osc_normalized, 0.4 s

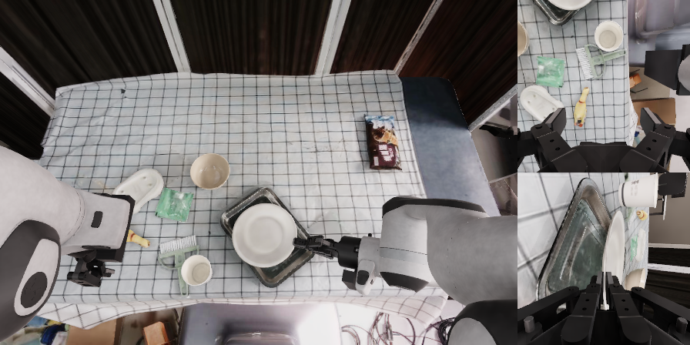R 385 -117 61, 23 87 -43, 13 41 90, 3. L 325 257 307, -1 2 -100, -100 1 1, 85. Camera 233 -17 865, 40 2 -92, 3 -100 -1

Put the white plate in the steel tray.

[0.004, -0.003, -0.015, 0.004, 0.000, -0.001, 1.00, 0.000, 0.000, 0.000, 0.000, 0.000, 0.000, -1.00]
